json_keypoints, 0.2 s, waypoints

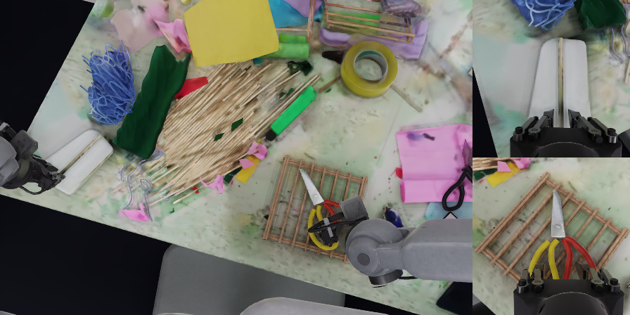R 322 -142 39, 26 15 -95, 53 -85 1, 52. L 342 479 28, 20 -14 -97, -56 -83 0, 25. Camera 102 34 1331, 25 4 -97, 15 -99 0
{"right": {"points": [291.6, -160.0, 153.7, 303.7, -111.8, 38.8, 341.3, -172.6, 39.5]}, "left": {"points": [318.3, 495.2, 144.6, 329.5, 460.2, 28.2, 354.7, 497.2, 28.1]}}

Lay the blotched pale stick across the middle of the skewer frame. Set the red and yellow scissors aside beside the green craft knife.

{"right": {"points": [291.9, -159.0, 151.9, 304.6, -111.8, 37.0, 340.9, -170.1, 37.6]}, "left": {"points": [317.4, 496.9, 137.8, 334.7, 470.8, 21.4, 347.1, 488.8, 21.3]}}
